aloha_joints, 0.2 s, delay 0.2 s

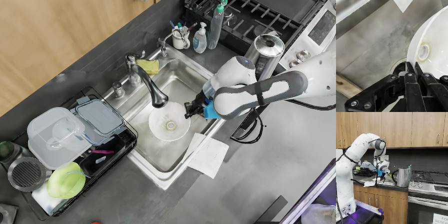R joints -39 36 44 -122 7 161 15, 623 102 138, 19 43 -88, 38 80 47, 6. Camera 371 430 977, 34 -29 -89, -64 -77 1
[-0.686, 0.636, 0.761, -2.125, 0.114, 2.808, 0.255, 0.07]

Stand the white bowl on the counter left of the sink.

[-0.875, 0.412, 1.071, -2.320, 0.278, 2.768, 0.220, 0.00]
